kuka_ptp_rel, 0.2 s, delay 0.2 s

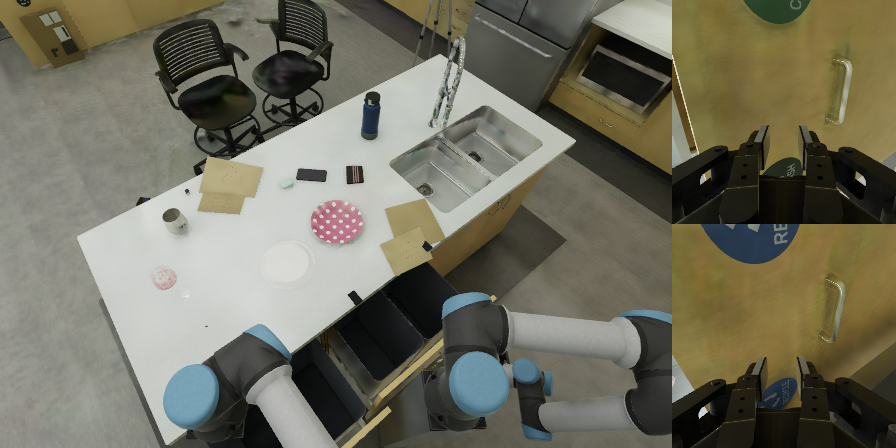R joints -279 -1 111 -142 -76 -65, 165 -472 -106, 36 77 -52, -48 -33 -82, 26. L joints -324 -6 85 -113 -99 -89, -233 13 -92, 56 61 -56, -47 -33 -82, 26. Camera -127 4 1338, 55 -2 -84, -4 -100 0

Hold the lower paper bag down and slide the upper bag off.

R: PTP_REL {A1 -0.01, A2 -0.79, A3 0.57, A4 0.22, A5 -0.01, A6 -0.01}
R: GRIP(25.9)
L: PTP_REL {A1 0.00, A2 0.12, A3 -0.08, A4 -0.04, A5 0.00, A6 0.00}
L: GRIP(25.6)
